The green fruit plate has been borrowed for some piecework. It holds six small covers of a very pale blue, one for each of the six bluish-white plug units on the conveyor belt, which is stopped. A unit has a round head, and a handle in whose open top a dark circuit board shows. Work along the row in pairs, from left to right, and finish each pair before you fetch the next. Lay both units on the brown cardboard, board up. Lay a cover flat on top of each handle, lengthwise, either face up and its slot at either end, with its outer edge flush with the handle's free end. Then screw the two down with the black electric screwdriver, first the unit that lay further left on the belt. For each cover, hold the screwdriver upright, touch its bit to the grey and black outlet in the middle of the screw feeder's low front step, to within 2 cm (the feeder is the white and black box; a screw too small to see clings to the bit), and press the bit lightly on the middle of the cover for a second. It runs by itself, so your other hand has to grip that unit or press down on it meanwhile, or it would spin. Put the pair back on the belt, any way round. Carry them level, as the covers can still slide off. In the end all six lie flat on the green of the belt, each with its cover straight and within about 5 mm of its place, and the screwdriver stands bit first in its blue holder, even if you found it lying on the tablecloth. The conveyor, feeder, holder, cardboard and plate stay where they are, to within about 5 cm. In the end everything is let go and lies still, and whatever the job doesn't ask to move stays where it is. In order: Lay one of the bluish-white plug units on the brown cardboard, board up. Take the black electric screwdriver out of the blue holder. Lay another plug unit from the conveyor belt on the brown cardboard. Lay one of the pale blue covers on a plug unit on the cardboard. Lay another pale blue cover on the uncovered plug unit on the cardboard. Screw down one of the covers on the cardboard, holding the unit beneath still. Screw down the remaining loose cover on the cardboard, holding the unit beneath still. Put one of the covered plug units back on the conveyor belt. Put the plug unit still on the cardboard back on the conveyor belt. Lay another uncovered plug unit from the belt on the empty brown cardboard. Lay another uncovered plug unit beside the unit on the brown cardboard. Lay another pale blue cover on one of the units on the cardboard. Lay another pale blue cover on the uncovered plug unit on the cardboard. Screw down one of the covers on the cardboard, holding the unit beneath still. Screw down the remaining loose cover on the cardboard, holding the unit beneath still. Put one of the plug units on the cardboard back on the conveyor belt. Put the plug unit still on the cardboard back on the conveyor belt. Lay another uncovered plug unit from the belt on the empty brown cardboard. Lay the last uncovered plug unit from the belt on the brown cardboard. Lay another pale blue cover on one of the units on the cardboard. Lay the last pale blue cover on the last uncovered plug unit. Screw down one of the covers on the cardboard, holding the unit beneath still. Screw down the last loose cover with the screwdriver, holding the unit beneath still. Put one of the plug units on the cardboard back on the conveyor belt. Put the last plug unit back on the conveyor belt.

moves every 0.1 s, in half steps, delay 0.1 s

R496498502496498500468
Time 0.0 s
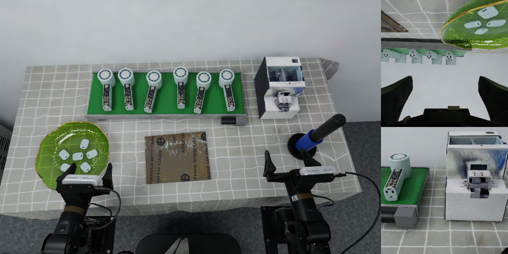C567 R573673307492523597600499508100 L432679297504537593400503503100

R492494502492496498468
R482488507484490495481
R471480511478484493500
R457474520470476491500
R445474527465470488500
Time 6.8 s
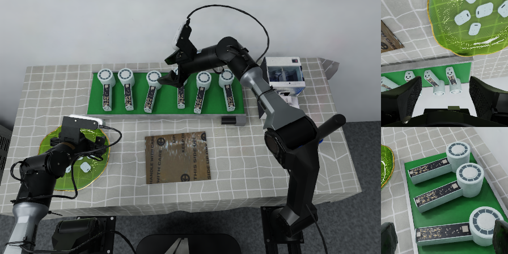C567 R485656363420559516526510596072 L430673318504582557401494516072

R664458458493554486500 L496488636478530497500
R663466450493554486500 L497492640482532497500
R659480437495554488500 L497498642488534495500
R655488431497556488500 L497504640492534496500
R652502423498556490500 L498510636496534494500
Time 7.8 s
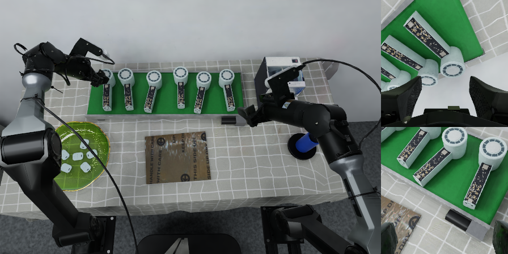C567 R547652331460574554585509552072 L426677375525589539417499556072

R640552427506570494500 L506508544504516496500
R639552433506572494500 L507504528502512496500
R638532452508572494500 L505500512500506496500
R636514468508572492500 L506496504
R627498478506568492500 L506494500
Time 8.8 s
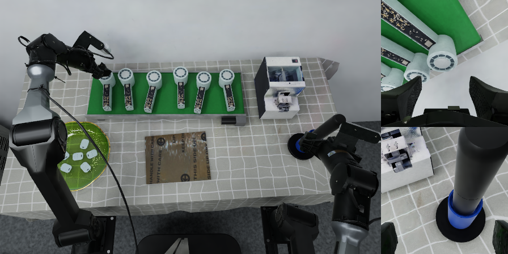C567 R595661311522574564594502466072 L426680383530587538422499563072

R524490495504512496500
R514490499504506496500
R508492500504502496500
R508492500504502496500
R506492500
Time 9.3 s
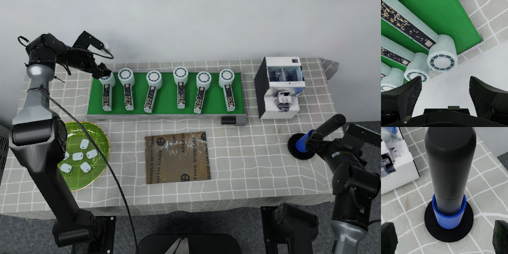C567 R599661310526574562591501459072 L426680383530587538422499563072

R506492500
R506492500
R506492500
R504492502
R504492502
R504492502
R504492502
R504492502
R504492502
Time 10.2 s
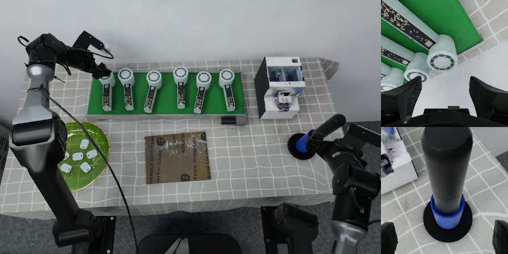C567 R599661310527574562591502458072 L426680383530587538422499563072

R504492502
R504492502
R504492502
R504492502
R504494502
R504494502
R504494502
R502494502
R502494502
R502496502
R502496502
R511504521 L502518502
R520512539 L502538502502502500500
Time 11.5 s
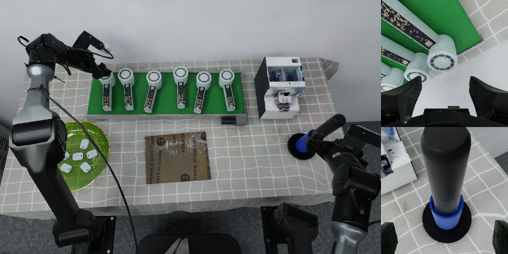C567 R599660310528573562591501458072 L426680383530587538422499563072

R525516555 L502554500
R529526561 L502562502
R527526557 L500556504
R524526553 L500548504
R518520541 L502538502
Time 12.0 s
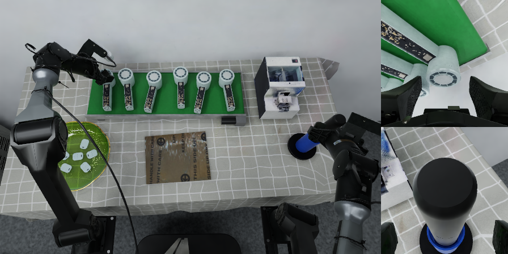C567 R604663319528572563591501459072 L427689383531587538423500564072

R516516535 L502530502
R511508523 L502520502
R507504514 L502512500
R506500508502500498460 L502506500502498502466
R506500506502500498460 L502504500502498502466
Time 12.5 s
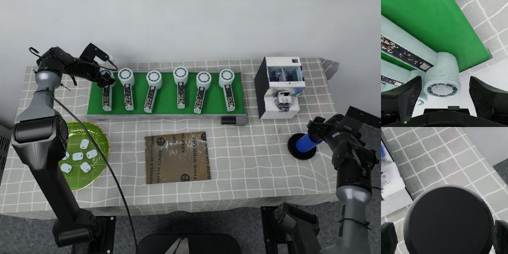C567 R606666324528573563591501459065 L427693383531587538423500564065

R504500506502500498460 L502502500502498502481
R504500504502500498462 L502500500502498502487
R504500504502502498465 L500500500502498502487
R506500504502500498465 L500502500502500502487
R506502504502500498465 L500482500
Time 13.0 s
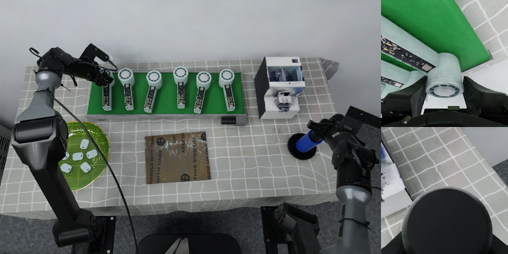C567 R606666324528573563591501458036 L427693383531587538423500564052

R504500504 L500462500
R504484506 L502420498
R506466508506500496490 L504378498
R508444510508500496490 L537380470502486500490
R509424514512500495490 L571400441502472500490
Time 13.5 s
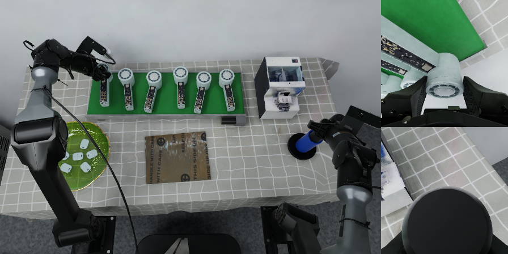C567 R606665324528573562591501458036 L427683383530587538422500563052

R507416514512500495490 L602444417502462498490
R506418510510500494490 L621478408502458498490
R504410506508500496490 L623498406504456498490
R504400504506500496490 L619504407506456500490
R504390506508500496490 L616506409508456500490
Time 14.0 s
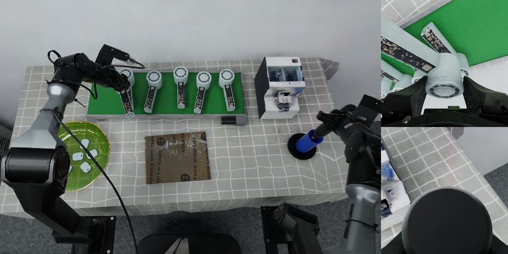C567 R607652325529572563591501458036 L449675364520589541409501542052

R504386506506500496490 L616506411510458498490
R478400503504486496490 L616512411510460496490
R452414500504474496490 L616518413510464496490
R410454494504450496490 L612536415508468496490
R376484490504434496490 L610550419508470496490
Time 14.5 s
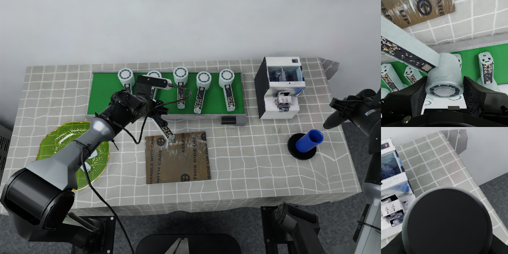C567 R603634325525571566594499465036 L474681343506589545401498517052

R364506488506422496490 L600560425508472496490
R365520486506418496490 L591566428506476496490
R372530488506416496490 L562564449504482498490
R376534488508416496490 L538560468502488500490
R379540486508416496490 L515552487502494500490
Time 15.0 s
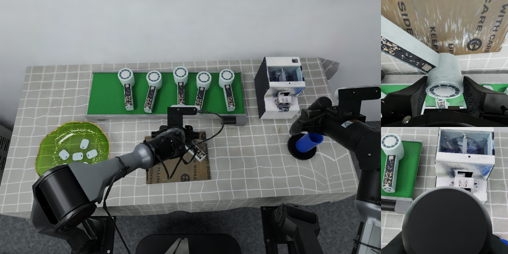C567 R577639321488572568598500518036 L493693328499588548400499500052

R379546484506416498490 L506544496
R381548482506418500490 L504532500
R385548485504422502490 L508524500504504498490
R402542487502436504490 L508514500504504498490
R420536492500450506490 L508506498504504498490
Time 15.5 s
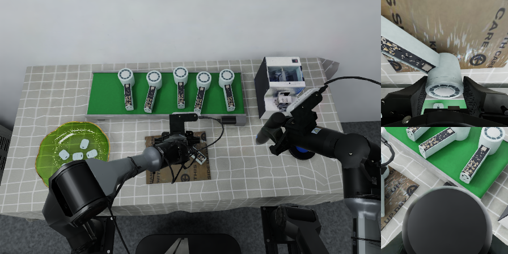C567 R553650316453572551572498569036 L493701328496587548400498496052

R454518500502472506490 L506502498502504498517
R476502507504488504490 L506500498502506498517
R489492512506498504490 L506500498502506498511
R493490512506500504490 L504502496
R495490512506502504490 L502502496
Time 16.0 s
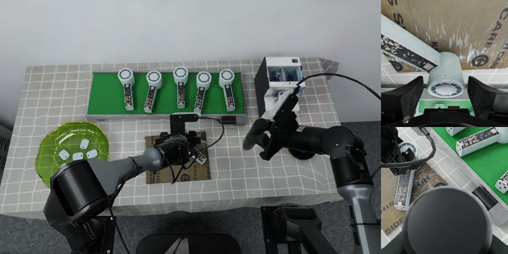C567 R546655315445573539559501581036 L494702328497587549400499496067

R495490512506502504490
R495492512506502504490
R496492510504502504490
R496492510504500504490
R496492510504500504490
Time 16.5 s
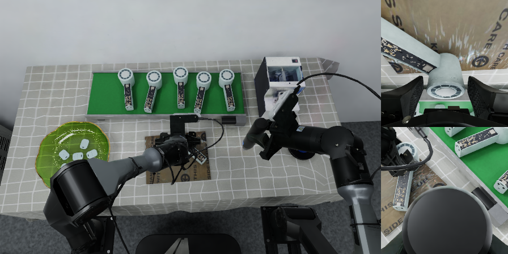C567 R546655315445573540559501581036 L493702327497587549400498498067

R496492510504500504490 L502496500
R496490510504502504490
R496490510504502504490
R496490510504502506490
R496490510504502506490
R496492510504502504490
R494492508504500504490
R496492508504502504490
R496492510504502504490
R496492510504502504490
R496492510504502504490
R496492510504502504490
R496492510504502504490
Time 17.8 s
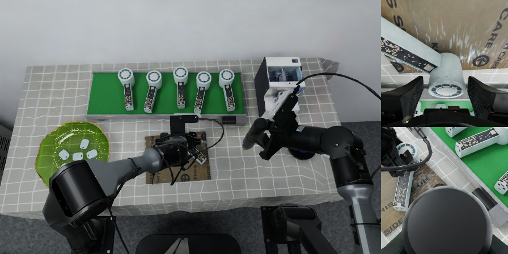C567 R546655315445573540559501581036 L494702327498587550400499498067

R498492508
R498494506
R498496504
hold
hold
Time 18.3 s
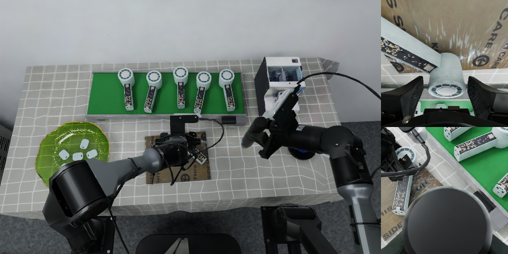C567 R545655316444572541559501580036 L494702327498587550400499498067

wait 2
L500476500
L500452500
L481430523500498500500
L458422546498496502500
L426438579496494502506
L407456598496494504506
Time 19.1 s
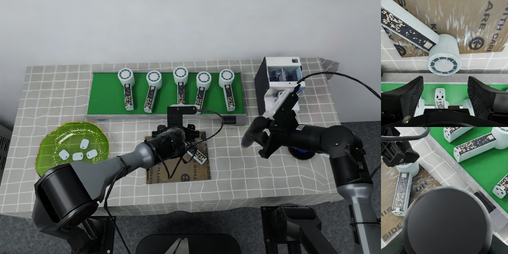C567 R545655316444572541559501580036 L491691332500587550400500499069

L399470607494494504500
L401474609494498502500
L401478609494500502500
L401482609494502502500
L403484610494504502500
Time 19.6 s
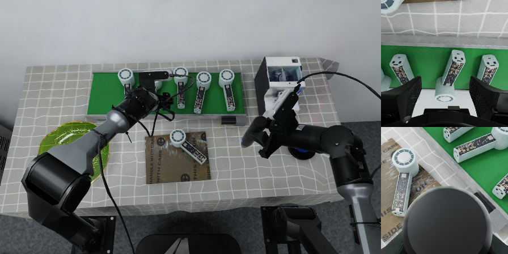C567 R545655316444572541559500580036 L470684355497588547400499495072

L403484610492506502500
L407490606492508502500
L409496600492510502500
L426504581492508502500
L441506563494508500500
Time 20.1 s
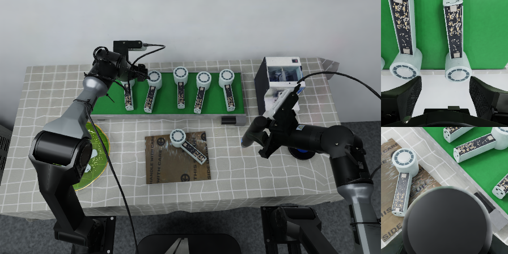C567 R545655316444572541559500580036 L450681378498590544400498499072

L468508535494504500500
L489506516
L498506504
L502504502
L504504500
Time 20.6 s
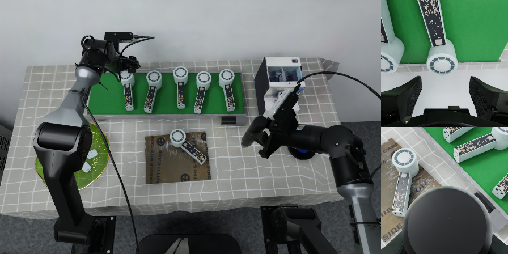C567 R545655316444572541559500580036 L443681384499591542400498501072

L504504500
L502504500
L502504500
L504504500
L504504500
L504504500
L504504500
L502504500
L502504500
L504504500
L504504500
L504504500
L502504500
L504504500
L504504500
L504504500
L502504500
L502504500
L502504502
L504504502
L506522502500502498500
L508542502
L506558502
L506564504
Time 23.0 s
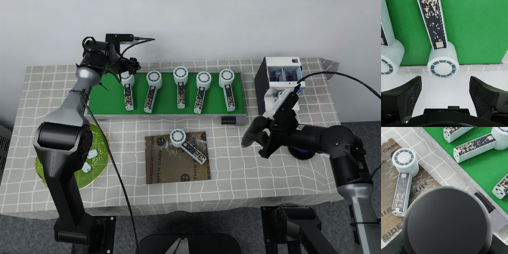C567 R545655316444572541559500580036 L444684384499591542400499502072

L504552504
L504538504
L504522504
L504512504
L504508502502500500465
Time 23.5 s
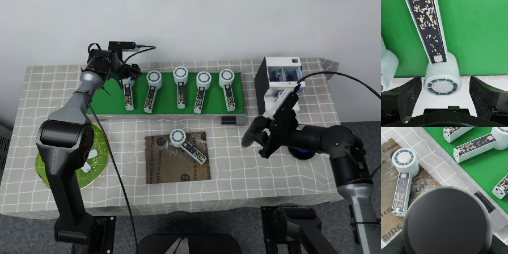C567 R545655316444572541559500580036 L444692384500591542400499502072

L504506500502500500465
L504506500502500500479
L502506500500500500488
L502506500500500500488
L504506500500500500488
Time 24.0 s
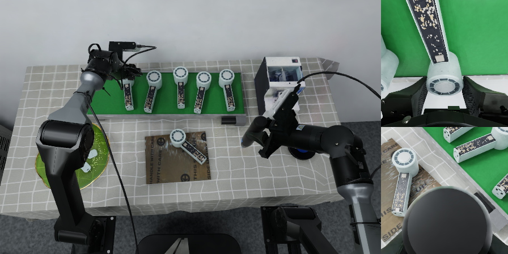C567 R545655316444572541559500580036 L444692384500591542400499502051

L502486500
L502466500
L513436477500492500490
L522408457502484498490
L542412418504468498490
L553434386504456498490
L561470363500450498490
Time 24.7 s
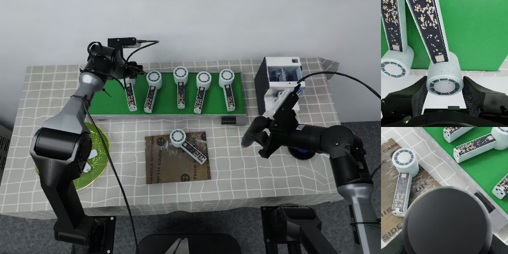C567 R545655316444572541559500580036 L449680375496591541400499491051

L561492359500448498490
L559500359500450498490
L557502359502450498490
L552528366502456498490
L548554376502460498490
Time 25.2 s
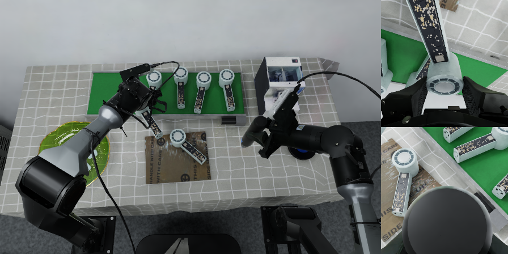C567 R545655316444572541559500580036 L463679345483591537408499460051

L541574396502468500490
L534578412502472500490
L525570445504482498490
L517564471504490498490
L510554490
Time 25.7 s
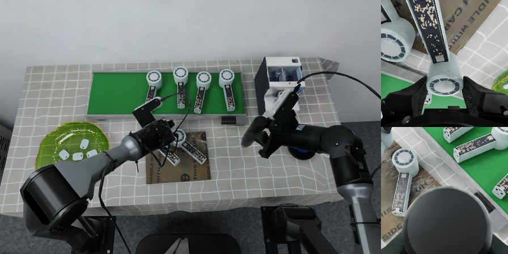C567 R545655316444572541559500580036 L470693325476591532418498443051

L504546500
L502536502
L502528502
L500518502
L500510502
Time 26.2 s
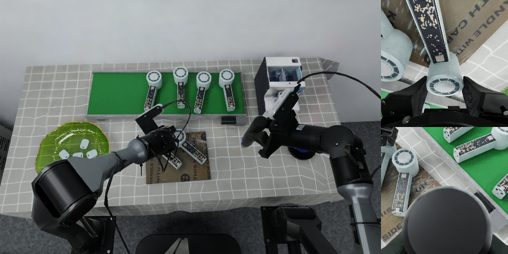C567 R545655316444572541559500580036 L471700324476591533419500442051

L500506502502500502518
L500506500502500502518
L500506500502500502511
L500506500
L498506500
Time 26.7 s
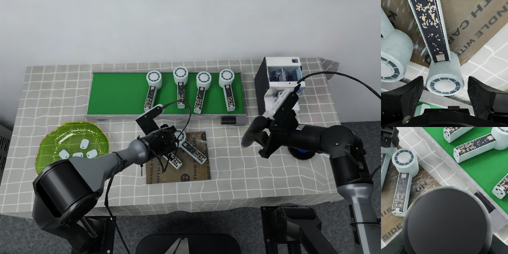C567 R545655316444572541559500580036 L471701324476591534419500441067

L498506500
L498506500
L498506500
L498506500
L498506500
L498506498
L500504498
L500504498
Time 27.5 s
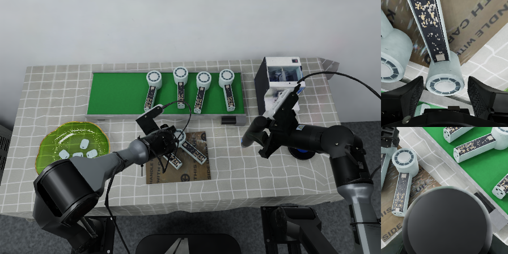C567 R545654316444572541559500580036 L471701325475591534419500441067

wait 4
L498474498
L498448498
L462434500494518496500
L426428500488532493500
L382454498480546491500
L362482497474556491500
L354502497472560491500
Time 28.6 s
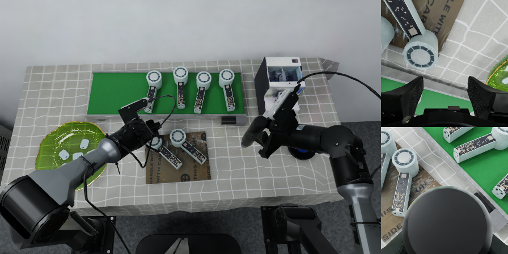C567 R545654316444572541559500580036 L457691324483594530410498456067

L358508497472562491500
L358510497474562493500
L358510499474560495500
L358512495470558499474
L362512497470556501474
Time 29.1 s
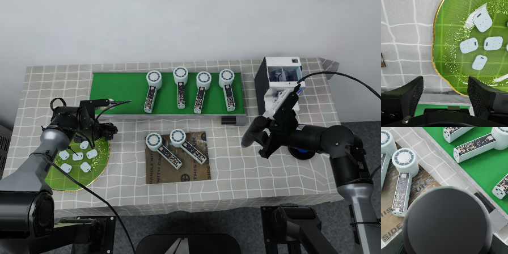C567 R545654316444572541559500580036 L426694324496599513400497495061

L400528499478542499487
L440546499486528497500
L476534501494514498500
L492514506500506498500
L496502508
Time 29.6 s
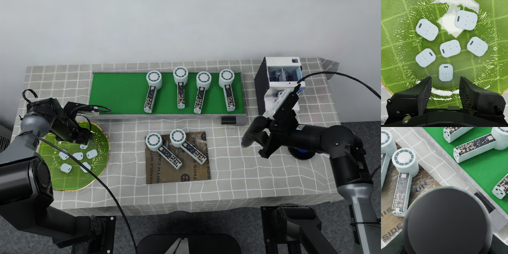C567 R545654316444572541559500580036 L410701322498600499402499519042

L498498506
L498498504
hold
L500498504
L500498504
L500498504
L500498504
L500498504
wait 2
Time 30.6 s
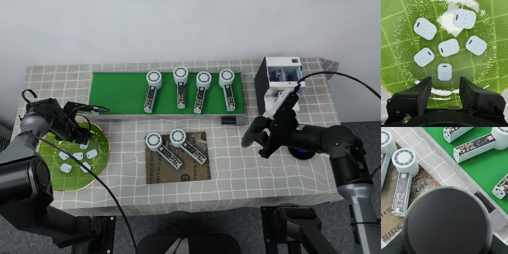C567 R545654316444572541559500580036 L409701323499600500402499519042

hold
hold
L500516502
L500534502
L500546500
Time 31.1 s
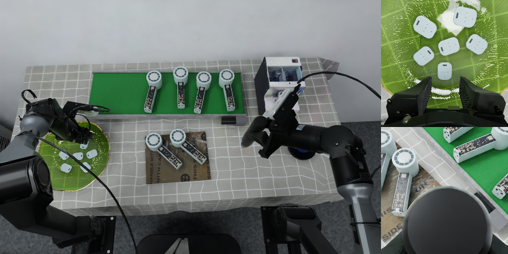C567 R545654316444572541559500580036 L409702323499600501402499519042

L502550496
L502542496
L502534496
L502530496
L502528496
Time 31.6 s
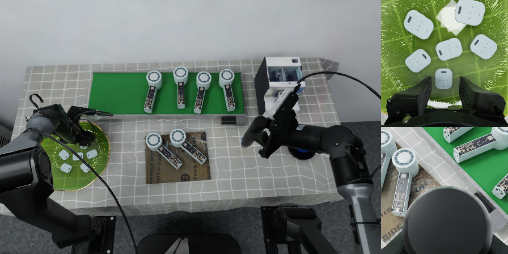C567 R545654316444572541559500580036 L409710324499600501402499518042

L504520496
L504512496
L504508496498502500475
L502506494498502500475
L500506494498502500488
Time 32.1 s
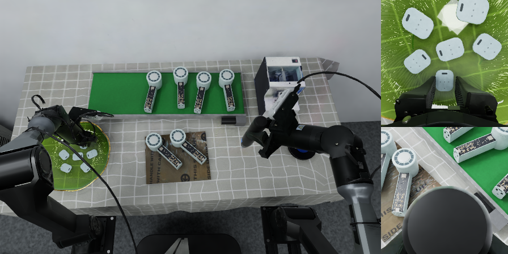C567 R545654316444572541559500580036 L409712324499600501402499518028

L500504494498502500491
L500502494498502500491
L500498494498500500491
L502472492
L506446492
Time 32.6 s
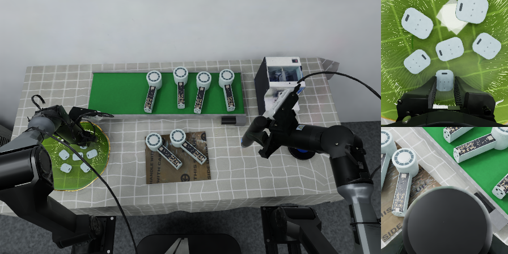C567 R545654316444572541559500580036 L409711324499600502402499519026

L535416490498492500490
L563398487498484500490
L605420481496474500490
L635448476496468498490
L651470473496464498490
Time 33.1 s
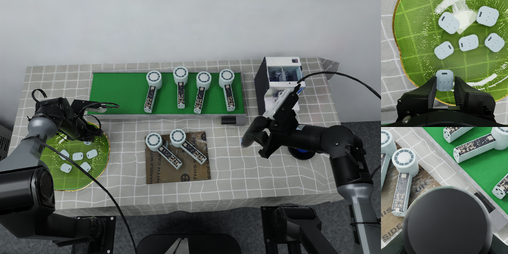C567 R545654316444572541559500580036 L421697323500600502400500510026

L654480469496462498490
L654486463494462500490
L652486463494460500490
L652484469496458500490
L653486475498456500490
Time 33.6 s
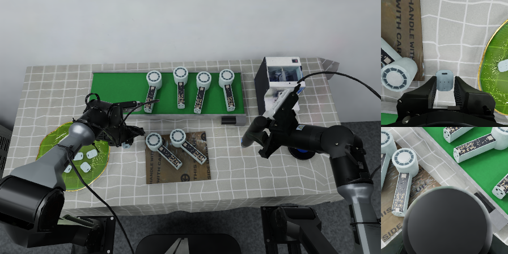C567 R545654316444572541559500580036 L454693318501600501401502485026

L653492475498452502490
L651494473496448502490
L651494473496444502490
L651494473496440502490
L639510477498440502490
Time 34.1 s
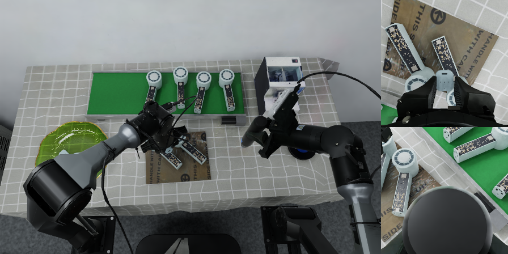C567 R545654316444572541559500580036 L488692314503600501412503453026

L629524478498440504490
L597532483498452504490
L571532487498464504490
L534518492498480504490
L512506497500490504490
